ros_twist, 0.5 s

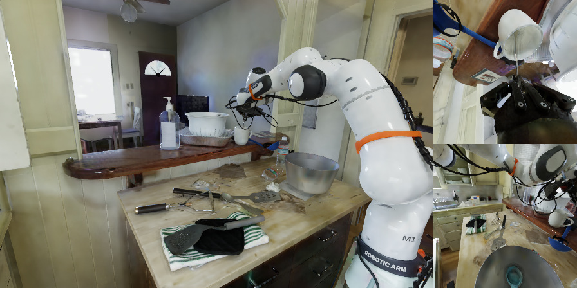R 755 -445 302, 47 -44 -76, 83 52 21, 8. Camera 16 638 488, 64 -72 -26, -74 -67 3

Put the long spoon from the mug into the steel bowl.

twist: {linear: {x: 0.003, y: -0.016, z: 0.117}, angular: {x: -0.03, y: -0.03, z: -0.01}}
gripper: {position: 0.000}
